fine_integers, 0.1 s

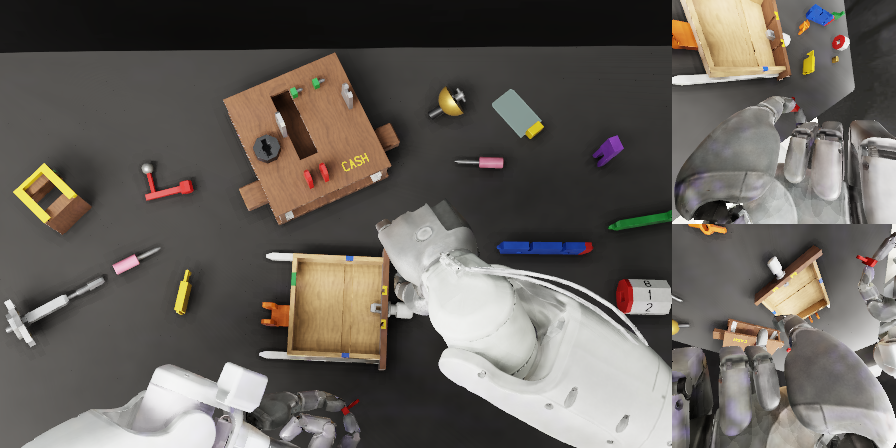R 409 -97 146, 2 1 -100, -100 -1 -2, 17, tips -47 -79 193, -43 -102 191, -23 -75 100, -5 -78 94, 15 -85 83. L 248 -17 73, 45 -80 -41, -86 -51 6, 6, tips -36 89 190, -37 102 189, -17 77 102, 2 78 96, 21 80 84. Camera 260 -6 1026, 23 -3 -97, -11 -99 0
40890,-9741,14570,-22184,21989,-166,1719,-4655,-7875,19304,-4263,-10184,19145,-2326,-7502,9970,-456,-7819,9434,1501,-8514,8339,24834,-1668,7253,19688,-10690,12256,644,-3644,8927,18973,-3672,10241,18933,-1692,7658,10217,190,7846,9562,2142,8020,8435

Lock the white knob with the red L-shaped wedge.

41083,-9828,14713,-22152,22019,-175,1952,-4655,-7879,19303,-4257,-10167,19137,-2326,-7502,9970,-456,-7820,9434,1501,-8514,8339,24828,-1691,7245,19680,-10666,12268,0,-3642,8927,18972,-3669,10234,18929,-1689,7652,10224,190,7846,9561,2140,8023,8433
